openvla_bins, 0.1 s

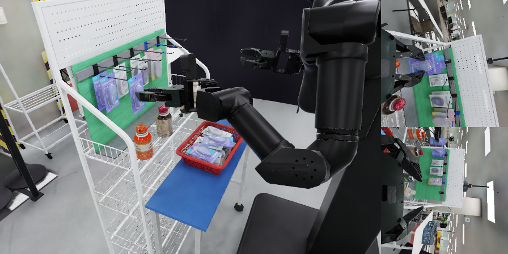R 205 -320 1129, -96 -21 20, 29 -59 76, 89. L -167 -115 860, -89 -11 44, 45 -32 83, 32. Camera 618, 0 -84 -54

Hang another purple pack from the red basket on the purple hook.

128 128 128 128 128 128 255 126 127 128 129 126 128 53
